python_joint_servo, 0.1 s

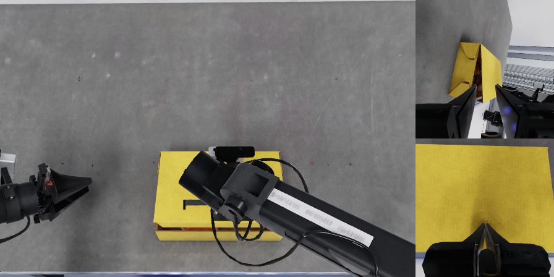R joints 57 95 79 -65 13 54, 215 -49 127, 29 0 -96, 2 -100 0, 0. L joints 22 64 44 -57 64 -14, 231 222 171, 42 -80 -44, 19 -39 90, 28. Camera -15 -15 848, 46 2 -89, 2 -100 -1
right.servo_j([0.988, 1.654, 1.381, -1.136, 0.234, 0.934])
right.gripper.move(0.000)
left.servo_j([0.377, 1.109, 0.776, -0.986, 1.112, -0.244])
left.gripper.move(0.028)

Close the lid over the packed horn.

right.servo_j([0.989, 1.652, 1.346, -1.108, 0.227, 0.936])
